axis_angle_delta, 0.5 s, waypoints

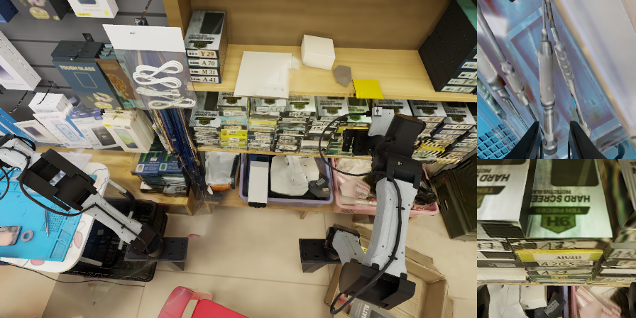R 276 -350 256, 82 -3 -57, -2 -100 1, 98. L 219 679 64, 15 14 -98, 83 -56 5, 21. Camera -187 3 874, 52 2 -86, 1 -100 -1

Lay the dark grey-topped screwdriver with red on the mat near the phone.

right position: 0.0 0.0 0.0
left position: -0.3 0.8 -1.1; rotation: 0.80 0.52 0.29 2.3; gripper: 2.1
